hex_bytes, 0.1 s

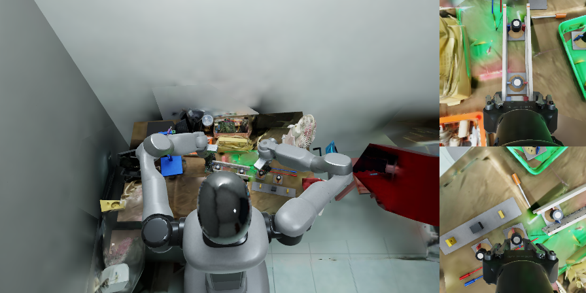R 217 1445 636, 0 100 2, -77 -1 64, 28. L -65 1476 692, 26 96 -5, -20 0 -98, 65. Camera 1502, -2 87 49, 100 2 0

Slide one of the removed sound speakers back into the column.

8368318167F6803814FFF800800800800800800C3F
